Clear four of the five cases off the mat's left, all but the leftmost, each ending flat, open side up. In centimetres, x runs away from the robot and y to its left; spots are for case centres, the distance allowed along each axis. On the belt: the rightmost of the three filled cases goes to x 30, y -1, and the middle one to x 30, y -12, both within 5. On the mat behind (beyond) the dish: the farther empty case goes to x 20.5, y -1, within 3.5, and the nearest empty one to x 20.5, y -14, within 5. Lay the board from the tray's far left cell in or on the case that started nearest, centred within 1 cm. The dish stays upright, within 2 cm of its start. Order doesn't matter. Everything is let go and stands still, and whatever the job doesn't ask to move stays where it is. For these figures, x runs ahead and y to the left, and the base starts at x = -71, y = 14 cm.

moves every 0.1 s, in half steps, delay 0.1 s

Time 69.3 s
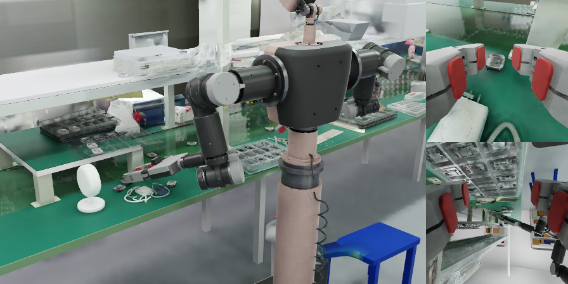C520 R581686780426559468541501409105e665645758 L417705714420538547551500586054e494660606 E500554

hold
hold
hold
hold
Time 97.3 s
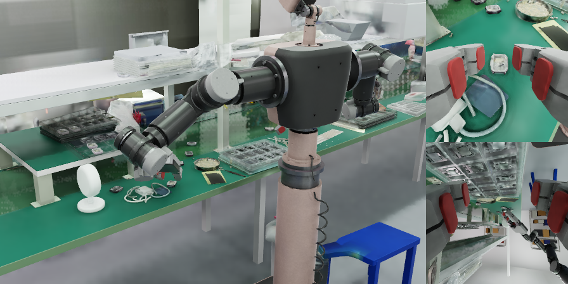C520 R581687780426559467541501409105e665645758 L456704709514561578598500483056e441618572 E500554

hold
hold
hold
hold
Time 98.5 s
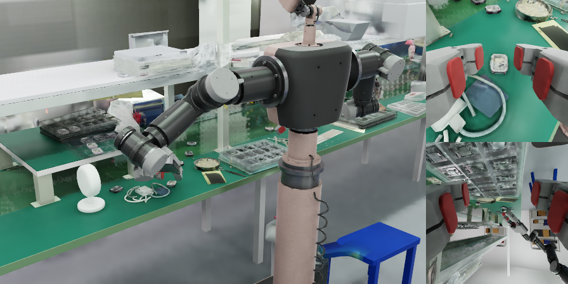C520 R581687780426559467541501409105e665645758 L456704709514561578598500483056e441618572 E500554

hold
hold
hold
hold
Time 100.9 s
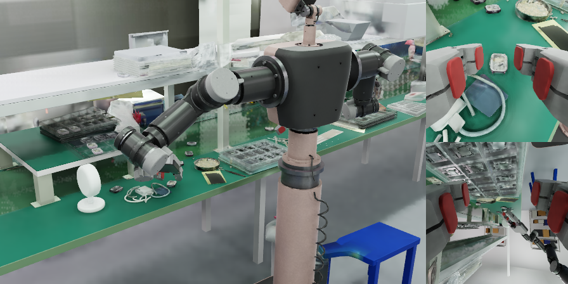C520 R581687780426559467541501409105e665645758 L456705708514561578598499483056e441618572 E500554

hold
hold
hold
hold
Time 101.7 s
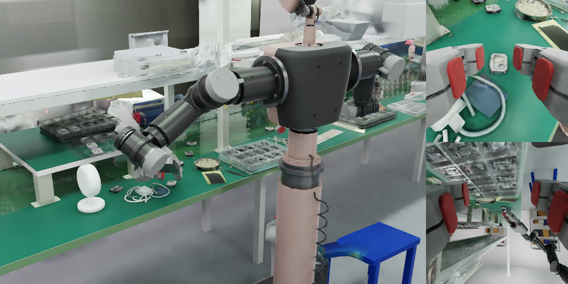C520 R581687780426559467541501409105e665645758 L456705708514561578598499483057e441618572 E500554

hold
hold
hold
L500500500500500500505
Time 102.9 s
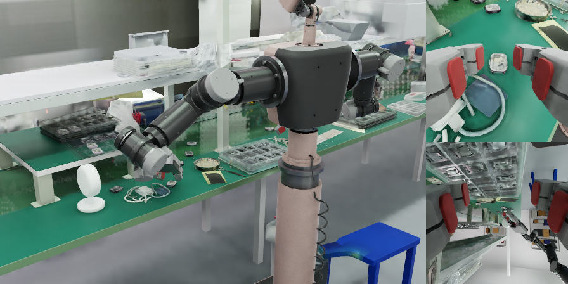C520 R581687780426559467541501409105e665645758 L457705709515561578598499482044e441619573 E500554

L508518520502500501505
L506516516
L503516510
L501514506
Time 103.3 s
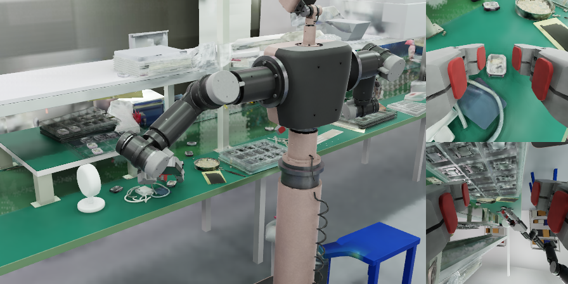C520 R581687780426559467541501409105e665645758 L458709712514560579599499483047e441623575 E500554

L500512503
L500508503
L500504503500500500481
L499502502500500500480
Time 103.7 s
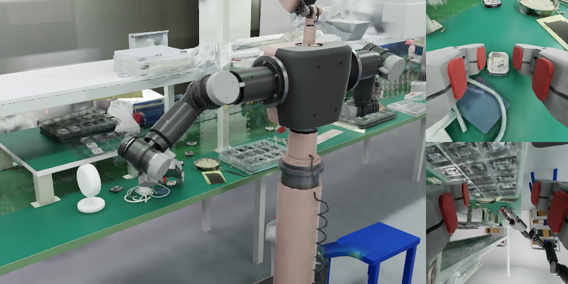C520 R581687780426559467541501409105e665645758 L457711713514560579598500483035e442625576 E500554

L500502500500500500506
hold
L500500500500500500505
L500500500500500500507
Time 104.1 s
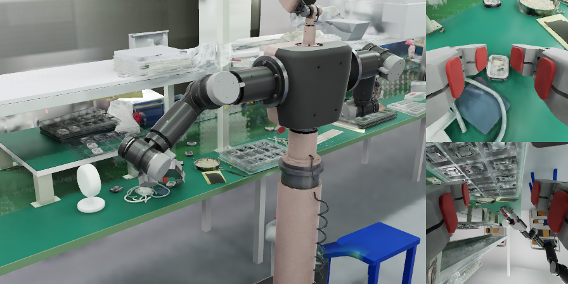C520 R581687780426559467541501409105e665645758 L457711713514560579599500483029e442625576 E500554

hold
hold
L500502500500500500506
hold
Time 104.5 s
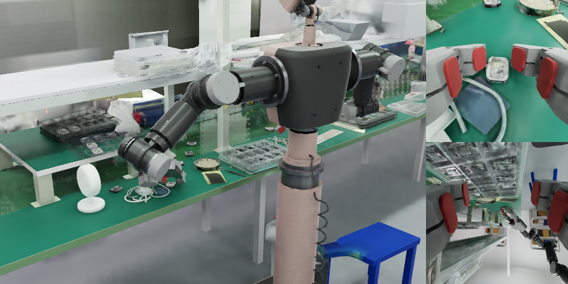C520 R581687780426559467541501409105e665645758 L457711713514560579599500483031e442625576 E500554

L499500502500500500506
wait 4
L500476497
L500452493
L499470494
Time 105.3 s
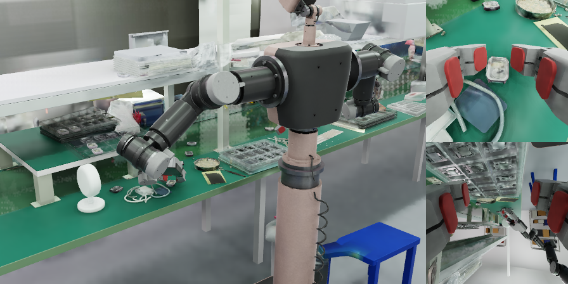C520 R581687780426559467541501409105e665645758 L458706712514560579598499482031e441623576 E500554

L498498496
hold
hold
hold
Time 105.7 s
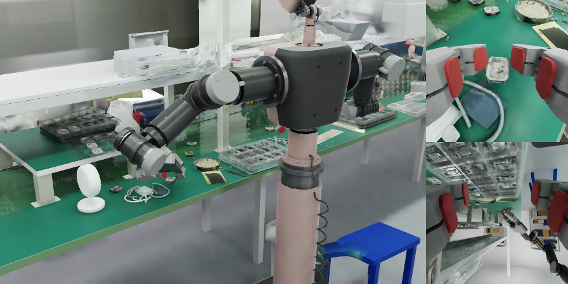C520 R581687780426559467541501409105e665645758 L457705712514560579598500482031e439620577 E500554

hold
L508498520
L516494539
L526488563498498499500
L532488579
L542484599499498502500
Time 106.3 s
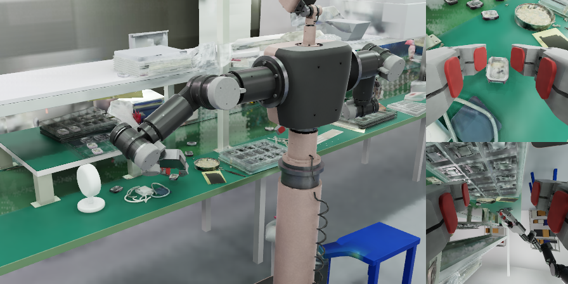C520 R581687780426559467541501409105e665645758 L462704723513561578599499484031e436621589 E500554

L546482611
L552482616500498500500
L555488616498496496500
L555488618500496497500
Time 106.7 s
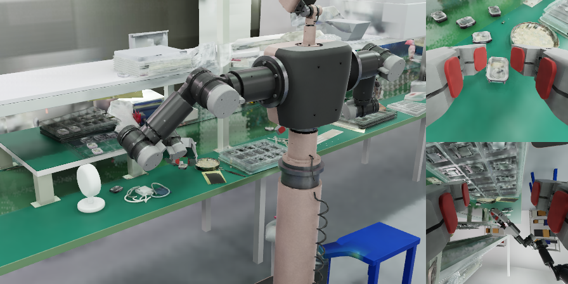C520 R581687780426559467541501409105e665645758 L471703747510563577599500487031e440630611 E500554

L553488619500496497500
L553488619498498499500
L553488619500496500500e583518614
L549490614500496500500e592510605
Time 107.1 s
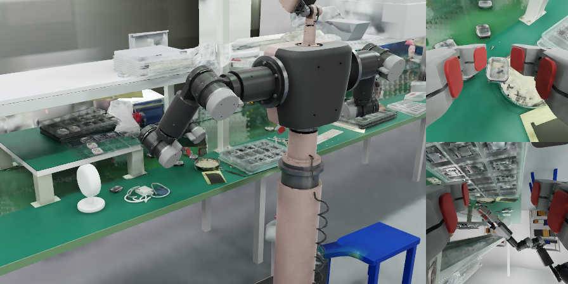C520 R581687780426559467541501409105e665645758 L481701772508564577599500490031e453635635 E500554

L548492608498496499500
L535512582
L527536559
L512544528e563512523
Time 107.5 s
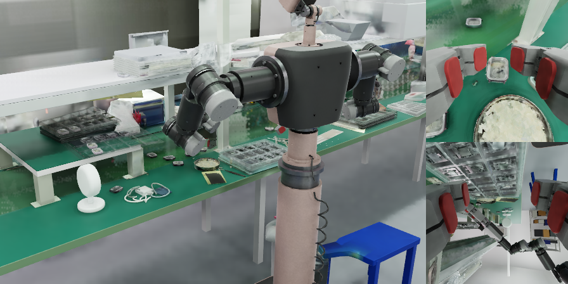C520 R581687780426559467541501409105e665645758 L489705790507565576600500491031e469635651 E500554

L505538511e551520507
L502522504
L500514500
L500506500500500500530
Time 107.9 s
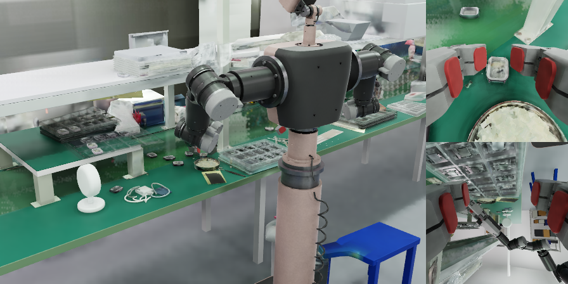C520 R581687780426559467541501409105e665645758 L489710792507565576600500491031e476637653 E500554

L500502500500500500530e517506500
L500502500500500500508e516506499
hold
hold
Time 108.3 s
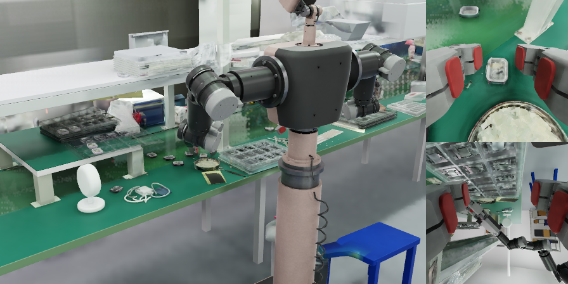C520 R581687780426559467541501409105e665645758 L489711792507564576600500491055e478638653 E500554

hold
hold
hold
hold
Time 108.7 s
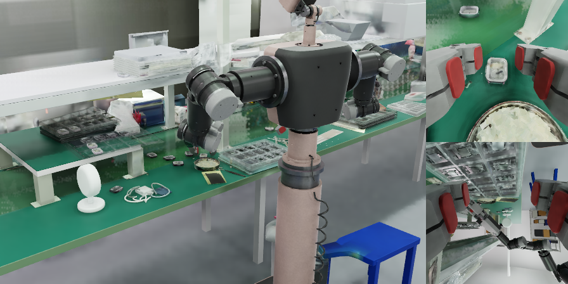C520 R581687780426559467541501409105e665645758 L489711792507564576600500491056e478638653 E500554

hold
hold
hold
hold
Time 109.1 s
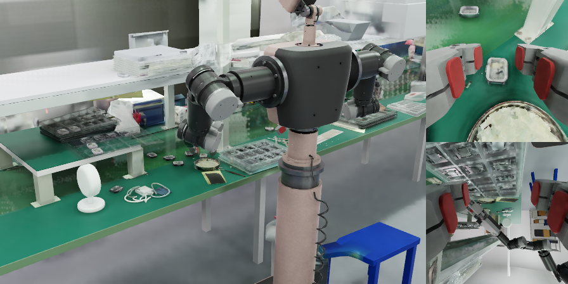C520 R581687780426559467541501409105e665645758 L489711792507564576600500491059e478638653 E500554

hold
hold
hold
hold
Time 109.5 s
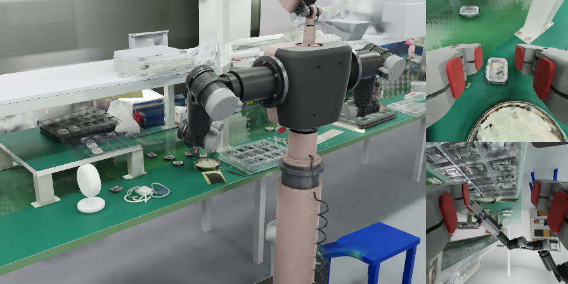C520 R581687780426559467541501409105e665645758 L489711792507564576600500491060e478638653 E500554

hold
hold
hold
hold
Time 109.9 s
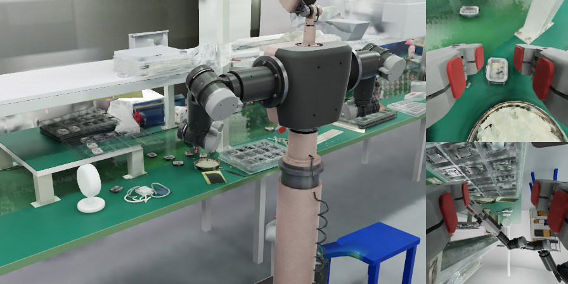C520 R581687780426559467541501409105e665645758 L489711792507564576600500491060e478638653 E500554

hold
hold
hold
hold
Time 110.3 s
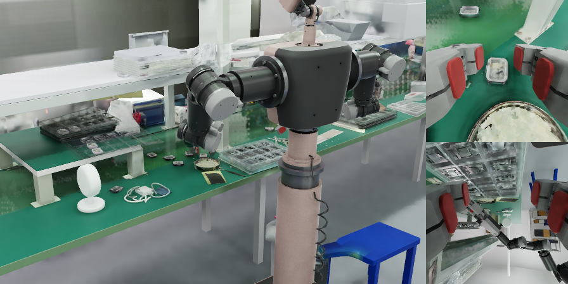C520 R581687780426559467541501409105e665645758 L489711792507564576600500491056e478638653 E500554

hold
hold
hold
hold
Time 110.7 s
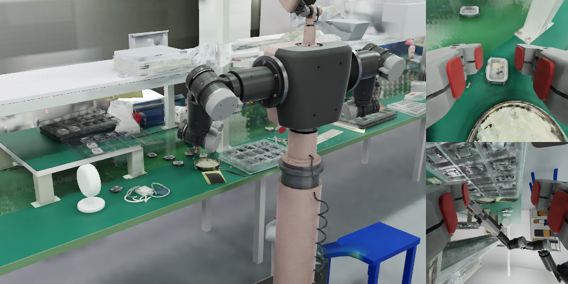C520 R581687780426559467541501409105e665645758 L489711792507564576600500491055e478638653 E500554

hold
hold
hold
hold
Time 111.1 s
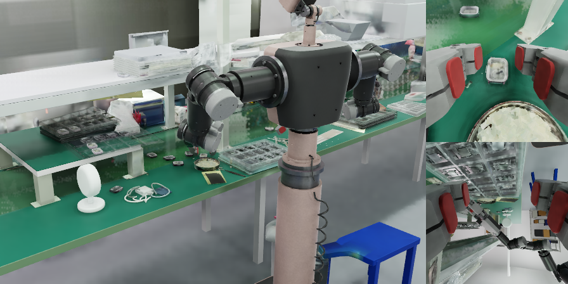C520 R581687780426559467541501409105e665645758 L489711792507564576600500491057e478638653 E500554

hold
hold
hold
hold
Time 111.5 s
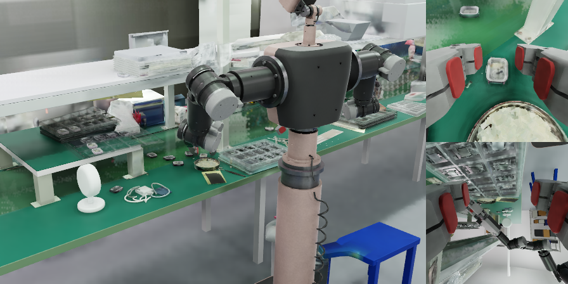C520 R581687780426559467541501409105e665645758 L489711792507564576600500491059e478638653 E500554

hold
hold
hold
hold
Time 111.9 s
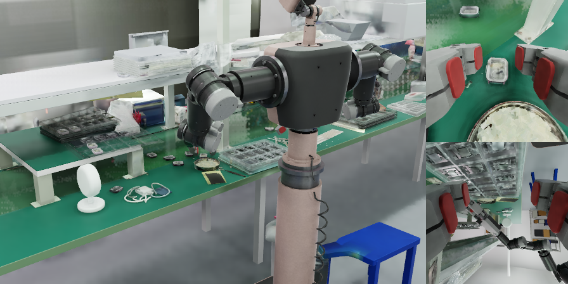C520 R581687780426559467541501409105e665645758 L489711792507564576600500491060e478638653 E500554

hold
hold
hold
hold
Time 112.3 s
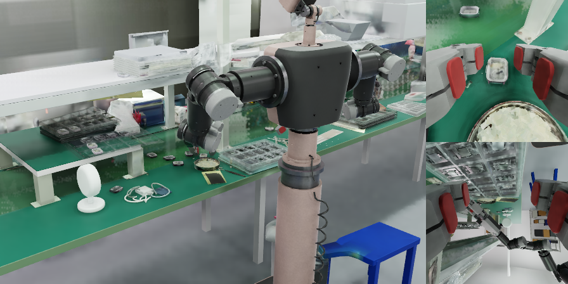C520 R581687780426559467541501409105e665645758 L489711792507564576600500491059e478638653 E500554

hold
hold
hold
hold
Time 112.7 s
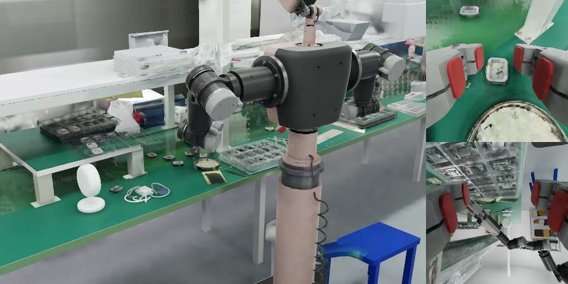C520 R581687780426559467541501409105e665645758 L489711792507564576600500491058e478638653 E500554

hold
hold
hold
hold
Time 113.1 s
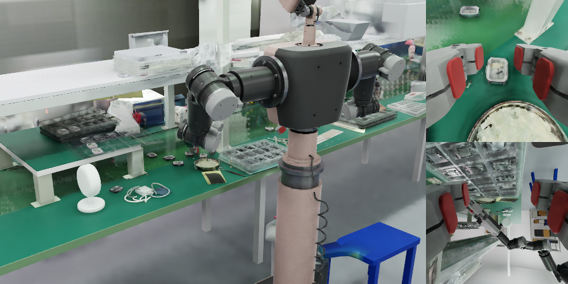C520 R581687780426559467541501409105e665645758 L489711792507564576600500491055e478638653 E500554

hold
hold
hold
hold
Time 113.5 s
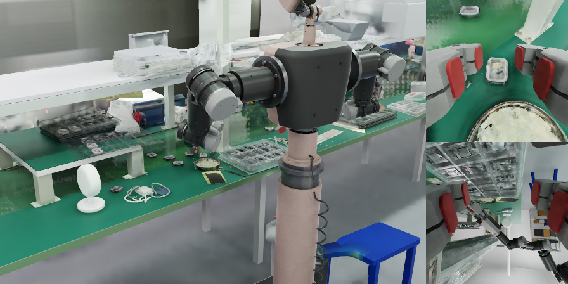C520 R581687780426559467541501409105e665645758 L489711792507564576600500491056e477638653 E500554

hold
L501474496
L501448491
L530434482501508498540
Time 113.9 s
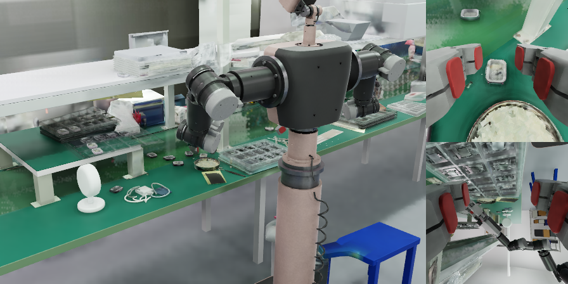C520 R581687780426559467541501409105e665645758 L490705791507564576600499492059e476639651 E500554

L562422475502514497540
L590440466503520495520e507522480
L612456460505526493508e519530477
L620478455504528491500
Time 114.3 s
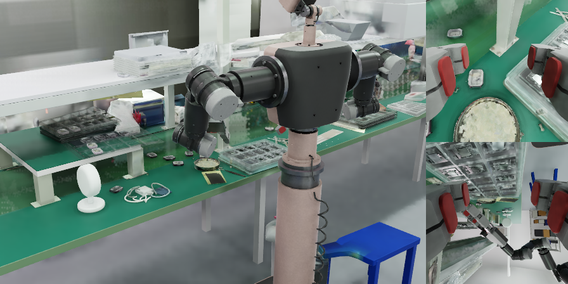C520 R581687780426559467541501409105e665645758 L508692784520562576597497477106e475641648 E500554

L619498450505528493500
L619500447505526493500e525532471
L618502449503528492500e535530476
L620504448504528491500
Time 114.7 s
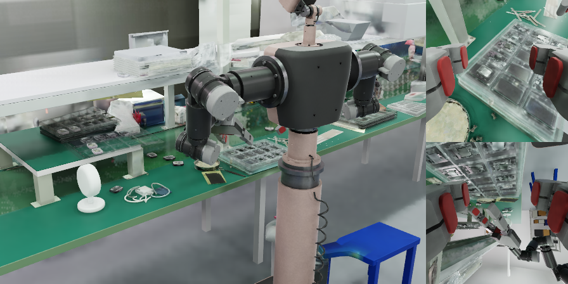C520 R581687780426559467541501409105e665645758 L534691773540558571589494456106e478647643 E500554

L619500450504526491500
L612502452505526493500
L603500455505524493500e537514492
L575500467502518497500e546514494
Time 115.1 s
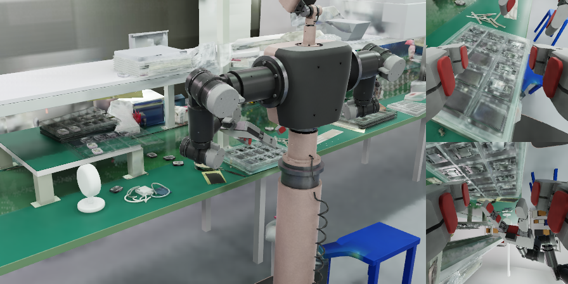C520 R581687780426559467541501409105e665645758 L558691763556553564578492439106e482649641 E500554

L555500478501512496500
L529498491500506497500
L507502497
Le509504494
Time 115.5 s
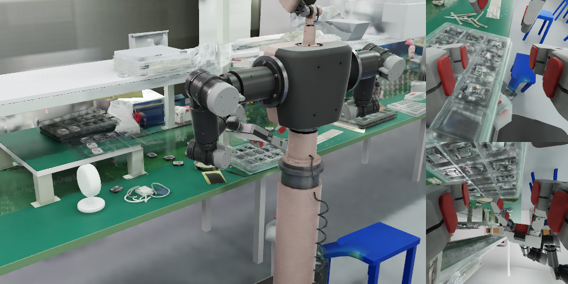C520 R581687780426559467541501409105e665645758 L565691760560552561575490435106e487651640 E500554

Le509504494
B500505502
B500510504
B501514506
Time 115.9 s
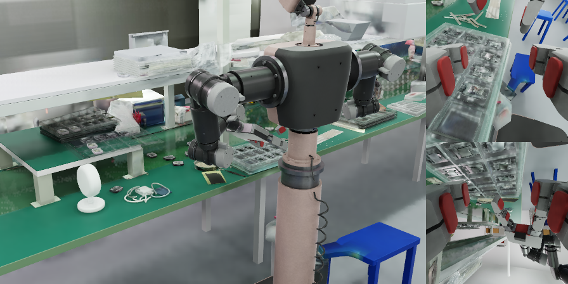C520 R581687779426559467541501409105e664645757 L565691759560552561575490435106e487651639 E500554

B502517507
B502518508
B502518508
B502519508
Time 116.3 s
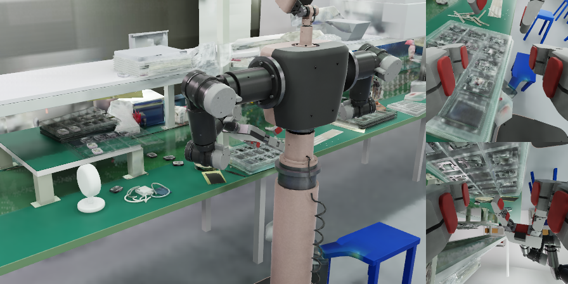C520 R575687777427559466542501409105e659645756 L559691757559552562576490436106e484651636 E500554

B502519508
B503518508
B503518508
B503518508
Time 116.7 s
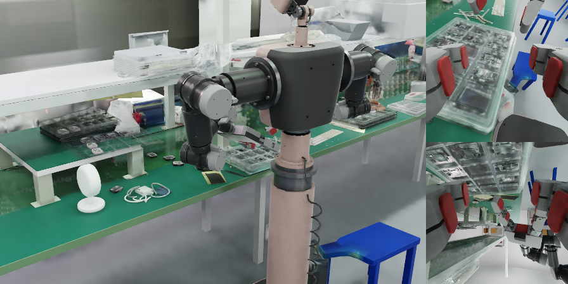C520 R569687775427559465544501410105e654645755 L554691754558552562577490437106e480651632 E500554

B502518508
B502518508
B502518508
B502518508
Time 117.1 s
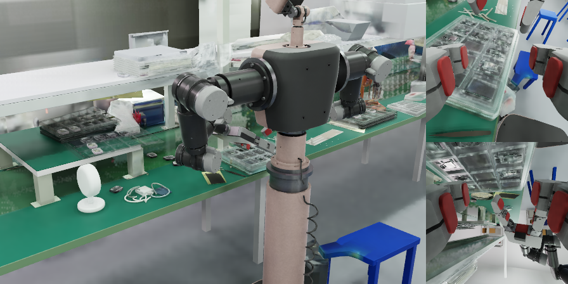C520 R563687772428559464545501411105e648645754 L548691751558552563578490438106e476651628 E500554

B502518508
B503518508
B503519508
B507514506
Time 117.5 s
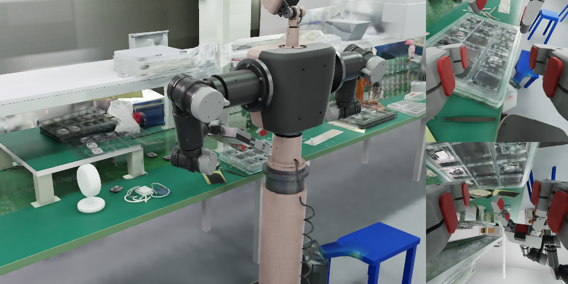C520 R558687770428559463546501411105e643645753 L543691749557552564579490439106e473651625 E500554

B511509504
B515504502
B518501501
B519501500
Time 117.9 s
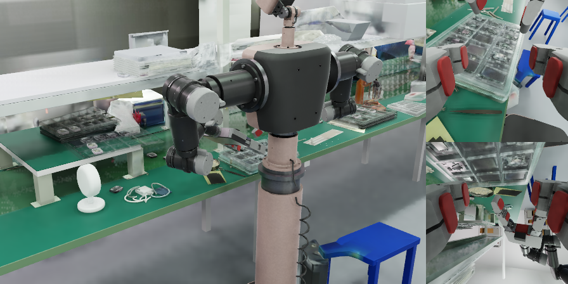C520 R553687771429559462547501412105e638645754 L539691749556552565579490440106e469651625 E500554

B519500500
B519500500
B519500500
B519500500
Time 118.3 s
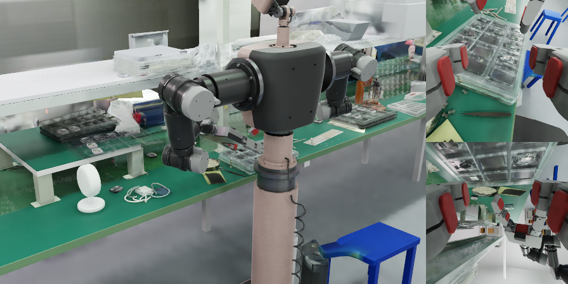C520 R550687774429559462547501412105e635645758 L535691753556552565579490440106e466651629 E500554

B519500500
B519500500
B519499500
B519499500
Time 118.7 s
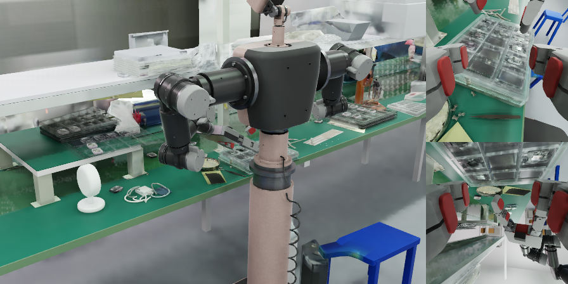C520 R546687778429559462547501412105e632645762 L532691757556552565579490440106e463651633 E500554

B519499500
B519499500
B519500500
B518500500
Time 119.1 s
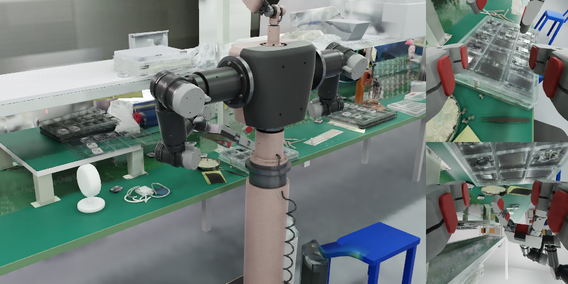C520 R543687782429559462547501412105e629645766 L529691761556552565579490440106e460651636 E500554

B513500500
B509499500
hold
hold
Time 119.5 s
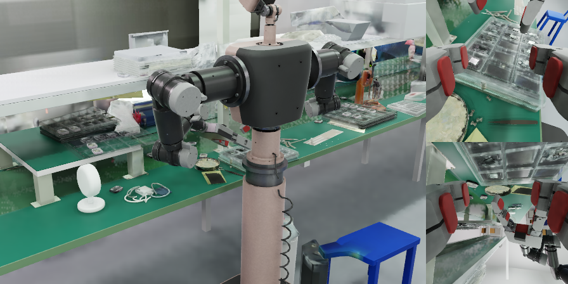C520 R541687785429559462547501412105e626645768 L526691763556552565579490440106e457651639 E500554

hold
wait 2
R480516496499494502500 L503514505504500498500
R458530491497488503500 L508528509505502497500
R449536487497484503500 L508530509504502495500
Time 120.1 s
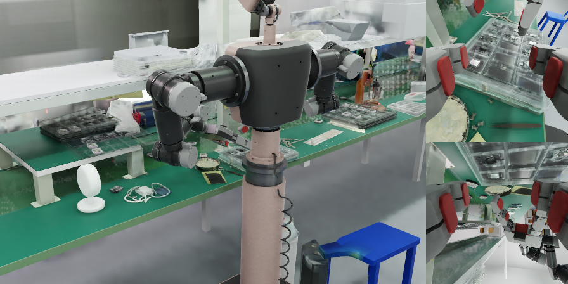C520 R537690784429558459551501414105e624644771 L528693765557549565578490439106e458651639 E500554

R443536484497484503500 L508528509e524506496
R447532485496486502500 L503516505e529506496
R455530489497486503500 L503502503
R475514495497492503500
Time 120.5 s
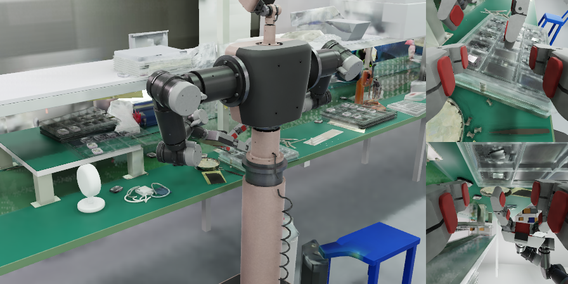C520 R526697781433555450560501420105e616640776 L528697766558548566578490438106e461652638 E500554

R494502498
hold
hold
hold
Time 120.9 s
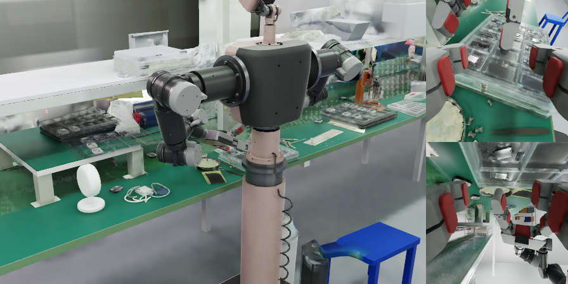C520 R525698781434555449561500421105e614638778 L528697766558548566578490439106e461652638 E500554

R498502499500502500460 L503510500503502500500
R497502495500504500460 L504520498503504500500
R492504491500504500484 L501522498
R489508491500502500493 L500518500
R491508492500500500521 L502514501
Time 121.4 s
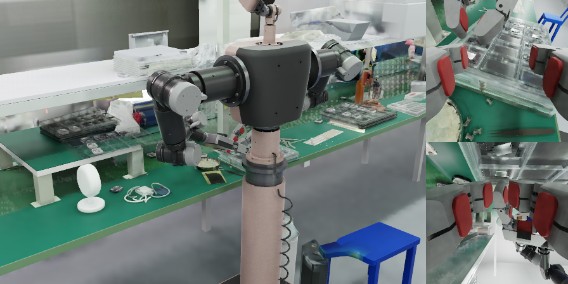C520 R523698780433555450560501420051e614640776 L529700766559547566577491437106e460651639 E500554

R493504496 L502512501
R495504496500500500505 L503508503
R497504497 L505506504503500497500
L509506505504500495500
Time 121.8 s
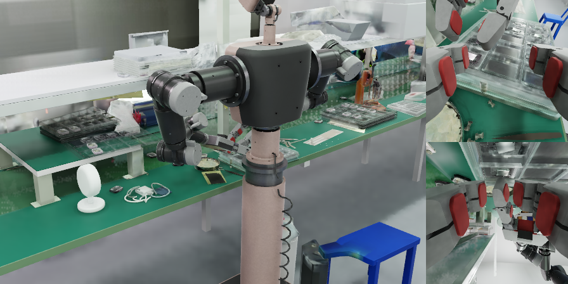C520 R522699780432555450560501420045e613640775 L530701767559545566577492437106e461651639 E500554

R498500499500500500506 L511506506504500495500e513502500
L507502504e511502499
hold
hold
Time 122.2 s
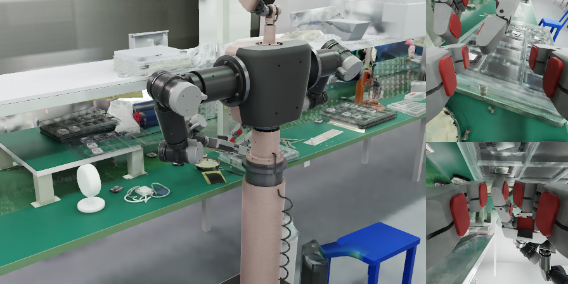C520 R522699779433555450560501420047e613640775 L530701769560543568577492437106e462651639 E500554

hold
hold
hold
R500500500500500500505
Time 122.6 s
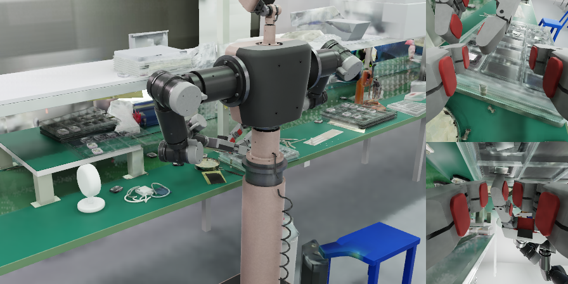C520 R522699779433555450560501420051e613640775 L530701769560543568577492437106e462651639 E500554

hold
hold
hold
R502500501500500500506
